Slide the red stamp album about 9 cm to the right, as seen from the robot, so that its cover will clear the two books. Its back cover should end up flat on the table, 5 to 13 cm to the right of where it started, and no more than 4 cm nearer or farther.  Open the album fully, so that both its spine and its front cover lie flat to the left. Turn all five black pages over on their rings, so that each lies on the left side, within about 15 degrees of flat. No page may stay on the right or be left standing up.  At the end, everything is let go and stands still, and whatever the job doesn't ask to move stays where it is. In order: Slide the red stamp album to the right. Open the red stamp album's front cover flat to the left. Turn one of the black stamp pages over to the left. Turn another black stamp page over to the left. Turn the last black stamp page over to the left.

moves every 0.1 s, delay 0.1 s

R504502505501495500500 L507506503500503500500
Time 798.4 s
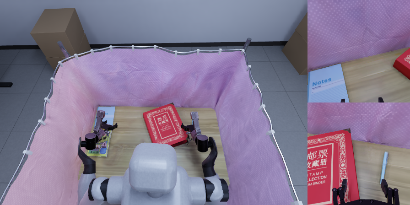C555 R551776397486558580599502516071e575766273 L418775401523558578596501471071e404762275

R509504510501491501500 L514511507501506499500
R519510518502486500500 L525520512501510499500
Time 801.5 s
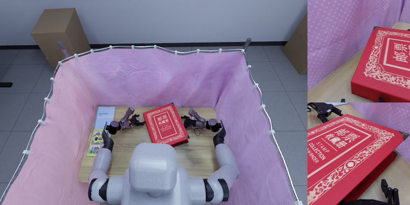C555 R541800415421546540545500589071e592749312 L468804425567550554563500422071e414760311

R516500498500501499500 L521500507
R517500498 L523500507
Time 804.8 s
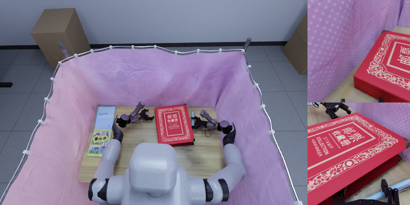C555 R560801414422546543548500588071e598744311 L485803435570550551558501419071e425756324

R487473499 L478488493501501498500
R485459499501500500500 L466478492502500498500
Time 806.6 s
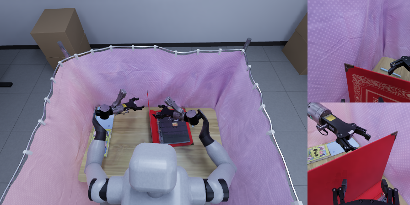C555 R492752410420538546549499587071e588750315 L467752426579536550553500415071e406752317

R512512499495508499500 L448516486499497507500
R532517501493513498500 L445524483499496509500
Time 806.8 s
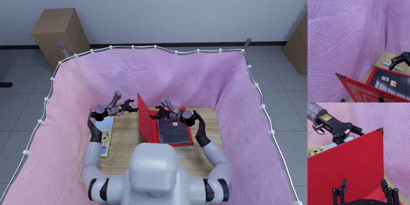C555 R493754410423540549554502584071e587752314 L457755423576539551555502416071e401751313

R538522501492515497500 L445530481499495509500
R539523501492515497500 L449538479499495509500
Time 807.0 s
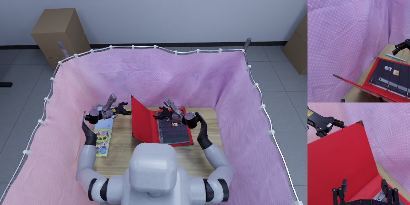C555 R501758410429545554563505578071e587753310 L446761420572544553557505418071e396751308

R539523501491515497500 L452543480499495509500e479495466
R538524502491515497500 L458549480498495508500e484496468
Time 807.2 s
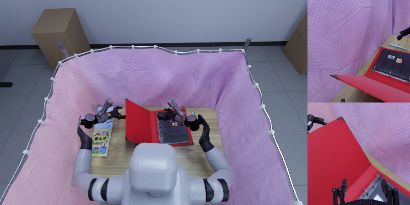C555 R507762411434548558569507572071e588755307 L439767417569547555559508420071e393750303

R538524502491515497500 L461553479497495508500
R537526501491515497500 L469556480496496508500
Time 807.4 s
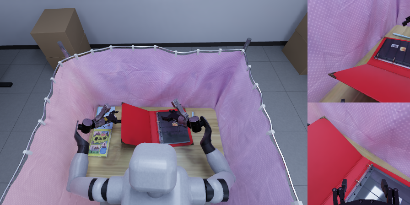C555 R517768411444555562578511561071e587757303 L429779413563553557562512422071e390750296

R536526502492516497500 L475555482497497508500
R535528502492516497500 L480549487497499508500
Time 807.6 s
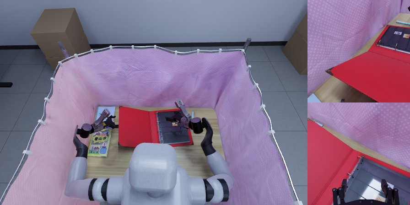C555 R525773412453560565585512551071e585759301 L423790410558557558563514423071e389750292

R534529502491515497500e494505492 L482545489496500508500
R534533503491515497500e495504495 L475525491497499505500
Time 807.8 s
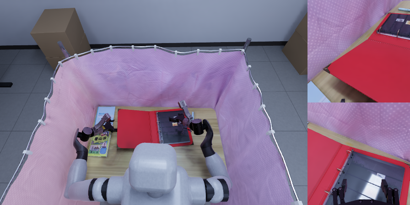C555 R531779413461564566590513541071e583760299 L420799407554562556562516423071e389750291

R535535504491515497500 L467509490498498503500
R530540503491516497500 L487499496498498499500
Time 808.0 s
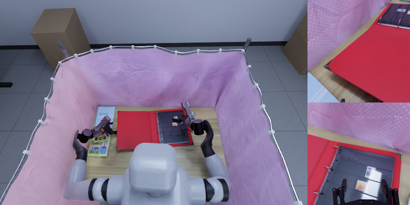C555 R539785414470569566595512530071e581762298 L414801406553564556562516423071e388749290

R526542503491516497500 L513498502498499496500
R515538501492513498500e485505502 L540502508496501492500
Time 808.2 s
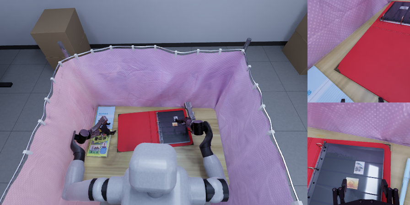C555 R544793415479573565598512518071e577763298 L415801406553564556564513424071e389750291

R509533502493510499500e490502504 L552507511494501490500
R504523502497505499500 L546509511495501492500
